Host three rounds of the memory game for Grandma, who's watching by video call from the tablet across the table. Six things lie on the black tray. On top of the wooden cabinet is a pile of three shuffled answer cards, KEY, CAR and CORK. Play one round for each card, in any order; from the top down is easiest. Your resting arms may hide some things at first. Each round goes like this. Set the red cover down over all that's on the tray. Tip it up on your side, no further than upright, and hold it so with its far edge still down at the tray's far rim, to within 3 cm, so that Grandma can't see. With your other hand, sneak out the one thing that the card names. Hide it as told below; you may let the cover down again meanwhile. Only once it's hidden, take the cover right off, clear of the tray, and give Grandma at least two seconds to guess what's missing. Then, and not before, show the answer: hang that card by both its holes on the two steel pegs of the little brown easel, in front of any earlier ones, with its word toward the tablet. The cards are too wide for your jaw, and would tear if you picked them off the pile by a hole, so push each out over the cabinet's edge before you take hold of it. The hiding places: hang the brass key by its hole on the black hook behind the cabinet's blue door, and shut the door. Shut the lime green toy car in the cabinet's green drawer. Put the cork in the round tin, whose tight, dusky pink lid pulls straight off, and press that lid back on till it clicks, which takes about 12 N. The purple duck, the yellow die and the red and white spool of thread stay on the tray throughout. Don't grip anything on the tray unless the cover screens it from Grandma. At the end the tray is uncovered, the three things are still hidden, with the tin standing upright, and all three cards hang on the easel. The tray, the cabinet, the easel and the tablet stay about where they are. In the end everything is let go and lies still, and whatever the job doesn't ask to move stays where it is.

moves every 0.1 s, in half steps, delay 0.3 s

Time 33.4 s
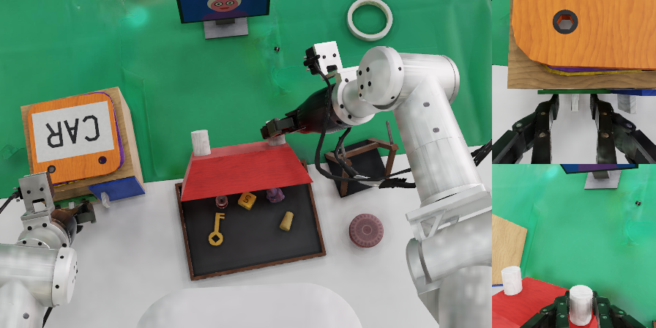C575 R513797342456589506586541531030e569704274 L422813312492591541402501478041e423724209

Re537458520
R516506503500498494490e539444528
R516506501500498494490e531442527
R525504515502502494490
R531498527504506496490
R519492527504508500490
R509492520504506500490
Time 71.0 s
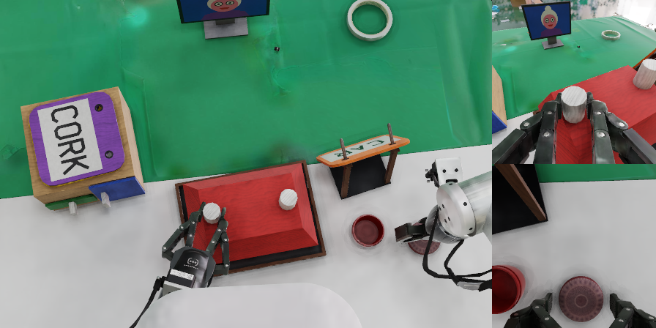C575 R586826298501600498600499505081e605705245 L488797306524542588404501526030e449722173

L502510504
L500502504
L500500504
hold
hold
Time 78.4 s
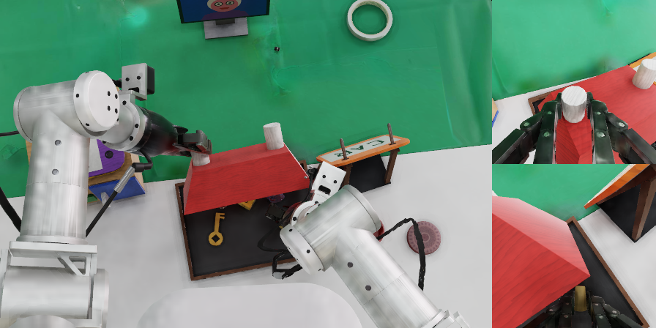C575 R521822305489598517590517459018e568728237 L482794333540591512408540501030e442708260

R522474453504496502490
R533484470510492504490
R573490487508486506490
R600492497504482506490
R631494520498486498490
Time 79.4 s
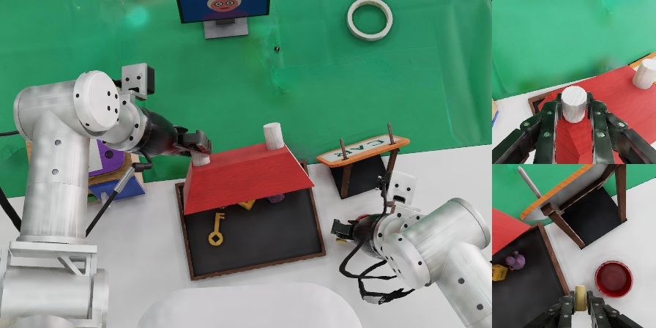C575 R549811298483598512595519474018e596718230 L482794333540591512408540501030e442708260

R498502496
R498500496
hold
hold
hold
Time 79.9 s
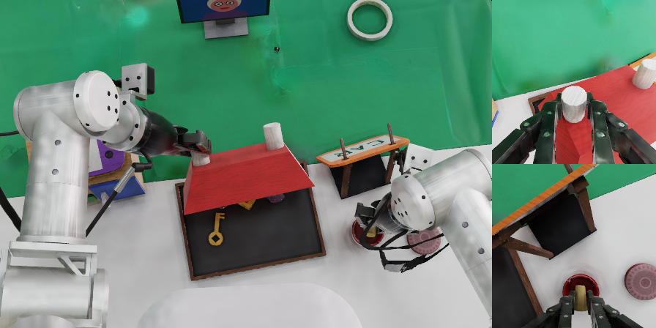C575 R559813301492600500596508473018e594716243 L482794333540591512408540501030e442708260

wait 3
R498516500
R498532500
R500540498
R502542494
R502534494
R502526494
R502514498500502500514
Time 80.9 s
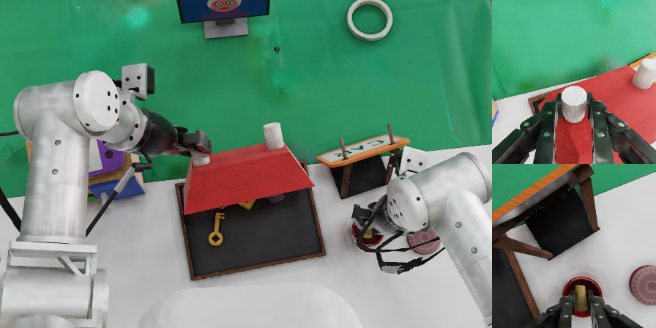C575 R558818301491600501596508474018e592717243 L482794333540591512408540501030e442708260

R502506496500502500508
R502502498500500500506
hold
hold
hold
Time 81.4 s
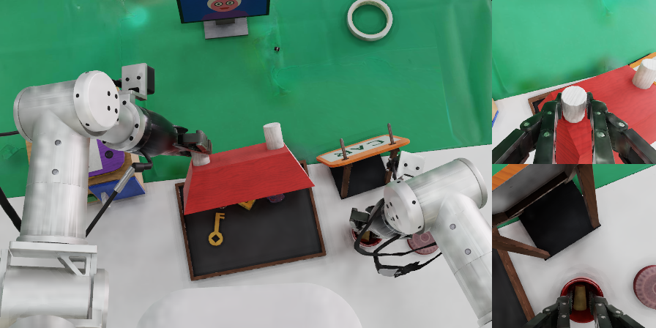C575 R558822301491600500596508473025e591718242 L482794333540591512408540501030e442708260

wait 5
R502474498
R502448498
R508448502500496498510
R514462503500490498510
R544476500500482496528
R572484495500476494523e550462498
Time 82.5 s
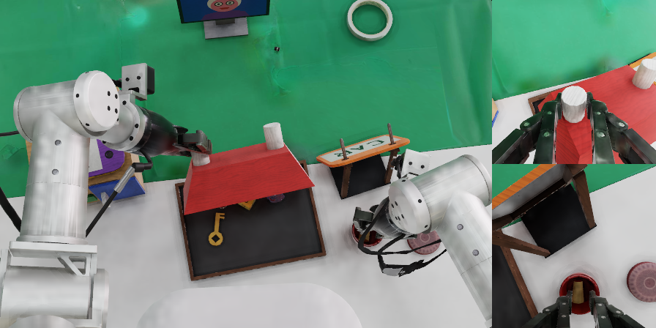C575 R559817300492600500596508473026e594716242 L482794333540591512408540501030e442708260

R596500495500476492538e552458494
R604514493500474490527
R589530488498476490521
R571542485496476492509
R537528490498486496500
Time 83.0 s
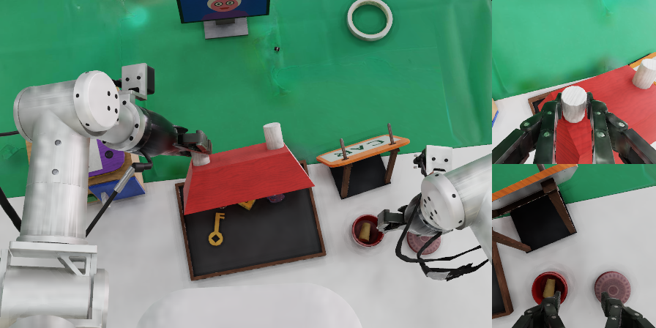C575 R575813300496600499600504492065e602710242 L482794333540591512408540501030e442708260

R512508495
hold
hold
hold
hold
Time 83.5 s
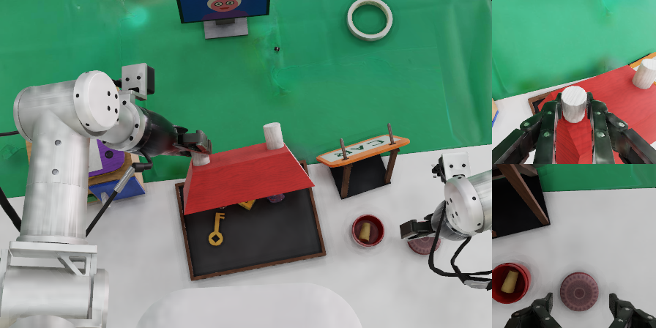C575 R586818298501600498600499505079e604708241 L482794333540591512408540501030e442708260

R498522498
R500542498
R500546496
R500538496
R500522498498500500464
R500508500500500500464
R500500504500500500472
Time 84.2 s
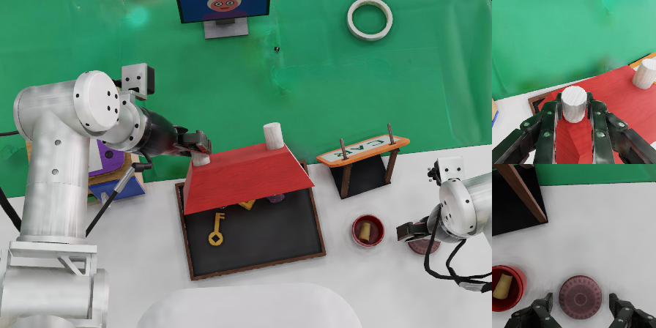C575 R586825298501600498600499505079e602710241 L482794333540591512408540501030e442708260

R500498502500500500482
R500498500500500500481
R498500500500498500481
R500500500
hold
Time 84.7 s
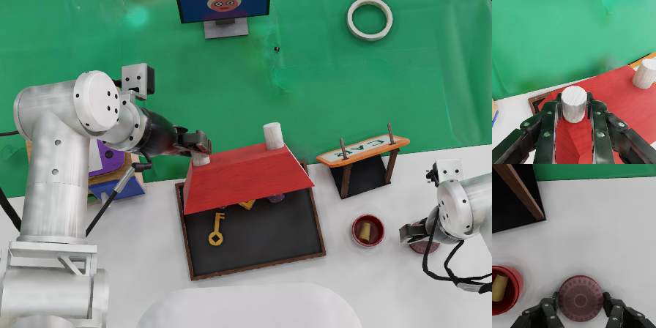C575 R586827298501600498600499505063e601710242 L482794333540591512408540501030e442708260

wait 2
R500468500
R500434500
R494434506
R486450507
R460470508
R441484511
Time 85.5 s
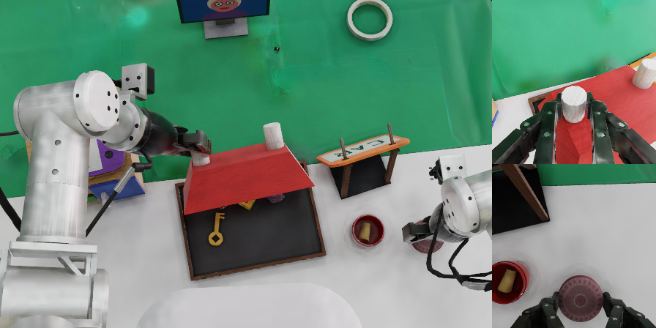C575 R586819297501600497600499505063e603709242 L482794333540591512408540501030e442708260

R413496510
R405498511
R403500513
R411500512e464510534
R446510507e479502525
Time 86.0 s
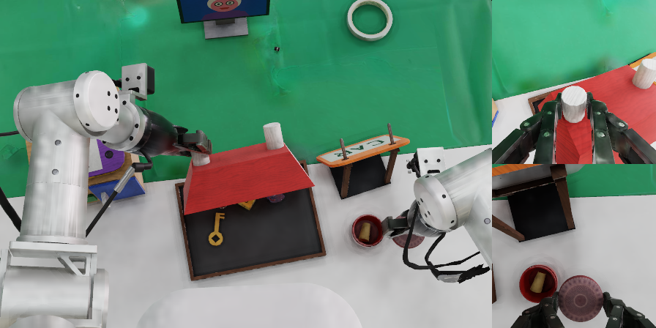C575 R573814299502600497600499505062e600710244 L482794333540591512408540501030e442708260

R478522505
R498518500
R496506498
hold
hold
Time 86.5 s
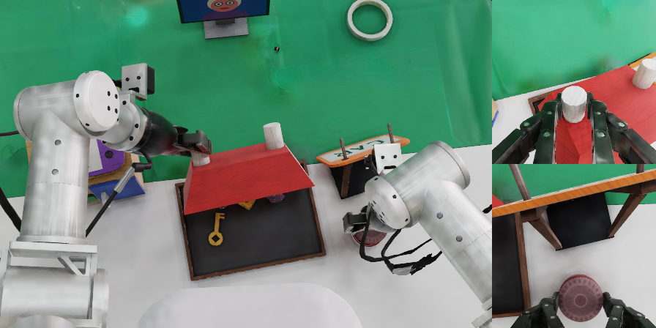C575 R559817301501600498600499505063e593713250 L482794333540591512408540501030e442708260

R500508498
R498514496
R500512496
R500508496
R500508498
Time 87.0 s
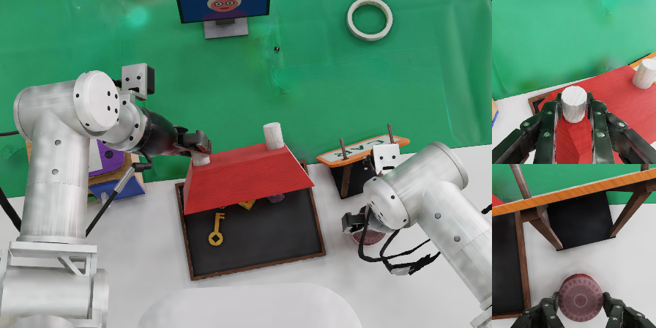C575 R558818301501600498600499505063e592713250 L482794333540591512408540501030e442708260

R500508498
R500508498
R500510498
R500510498
R500510496
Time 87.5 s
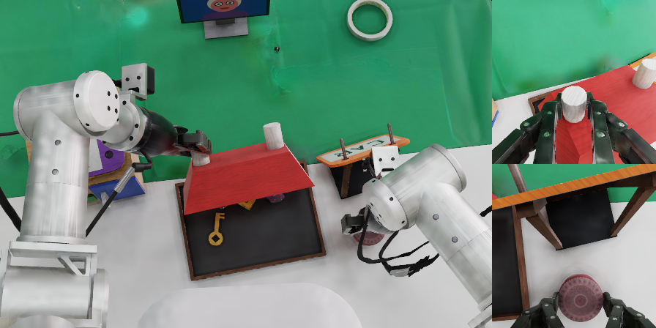C575 R558819301501600498600499505063e592714250 L482794333540591512408540501030e442708260

R500508498
R500510498e504496502
R500500500
hold
hold
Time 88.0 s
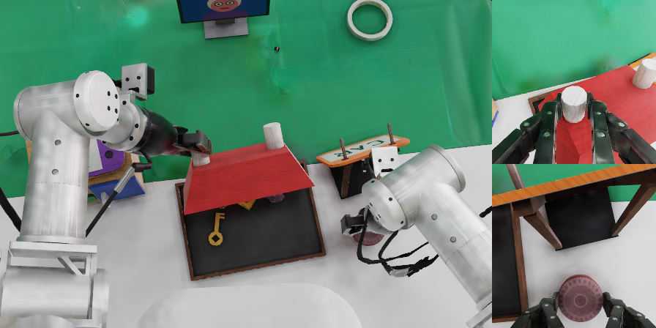C575 R558820301501600498600499506063e592714250 L482794333540591512408540501030e442708260

hold
hold
R500500500500500500520 L502480494516500503490
R500498500500500500520 L504460490532500506490
R500498500500500500517 L507474488542502508490
R500498500500500500506 L506492494544502510490e473562385
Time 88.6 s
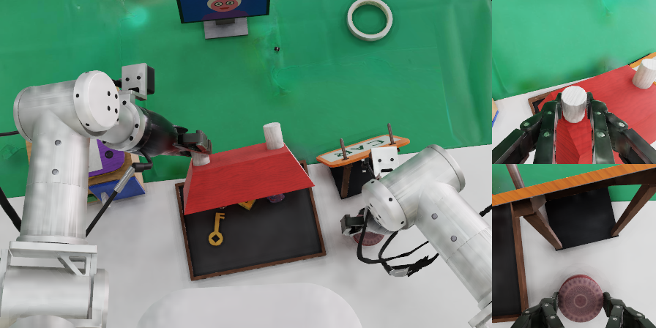C575 R558820301501600498600499506063e592713250 L482793334539591514408539502030e441710257

R500472500 L506504496544500510490e479550385
R500446498 L508506496544500510490
R498460506 L512510497542498508490
R498486506 L510510500542500508490
Re508488508 L508516510540502508490
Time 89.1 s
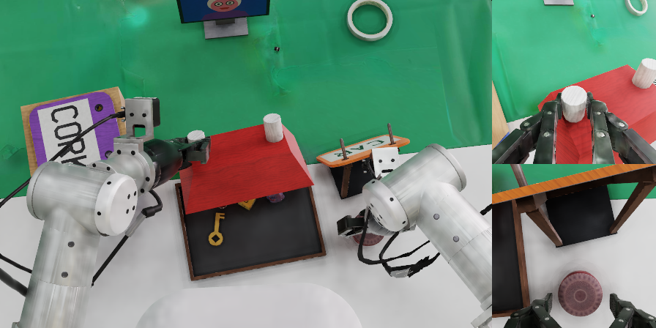C575 R559817300501600497600499505081e593712251 L482788335531582547405528514030e437725232

Re510488508 L505522518540502508490
R502498504 L496536542540506508490
L493548558536512508490
L474556577530514509490
L474554587524516507490
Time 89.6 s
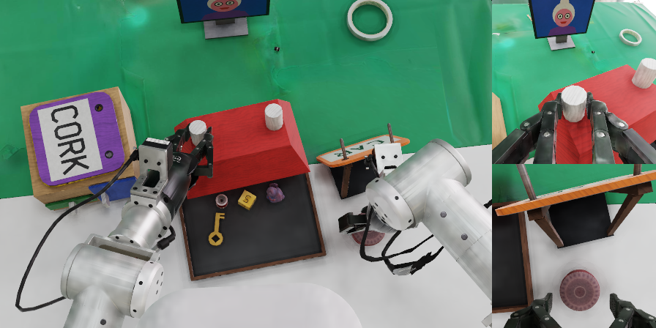C575 R559814300501600497600499505081e595710252 L483790342527560576404513523030e438729212

L475536557514510509490
L481532529508506510490
Re508488508 L499536514
Re508488508 L504534508
R504500502 L502524504
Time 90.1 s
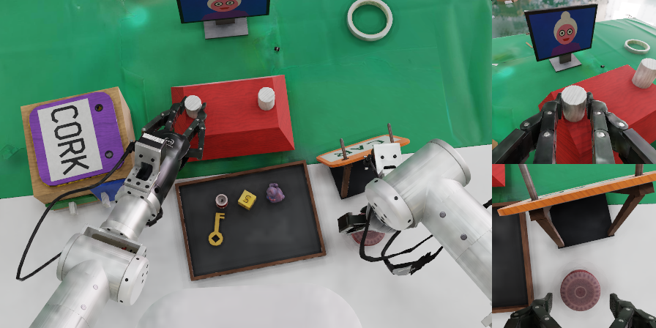C575 R558814300501600497600499506081e595710252 L479801357532544584406503534030e428724229

L504512502502502500519
L504506498500502502519
L504504496500502502517
L504500498500500500506
L500506496
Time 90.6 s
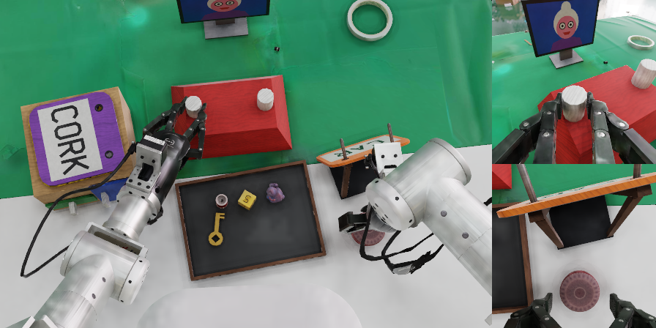C575 R558814301501600498600499506081e596709253 L478806359532543584406502535036e432722235

L502504496
L504502496
L504502496
hold
hold
